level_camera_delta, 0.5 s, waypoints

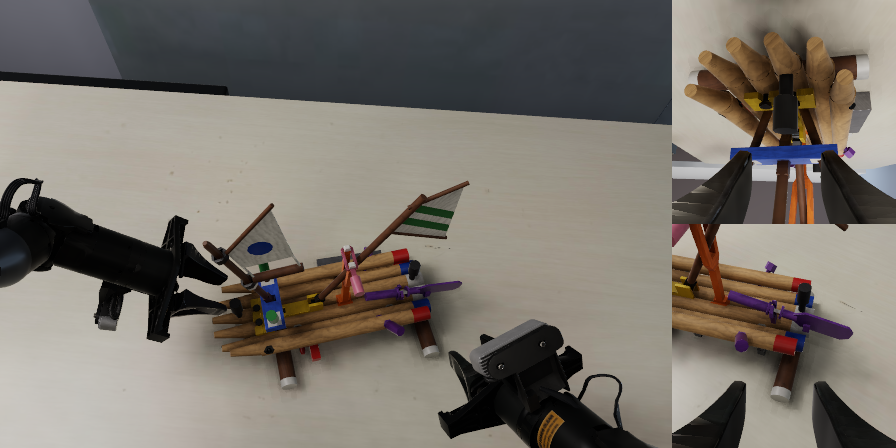R 158 583 207, -34 56 75, 91 0 42, 35. L -160 621 303, 75 67 1, -3 2 100, 36. Camera 734, 0 83 55, 100 0 0

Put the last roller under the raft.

R500500500500500500501 L488482499501500501501
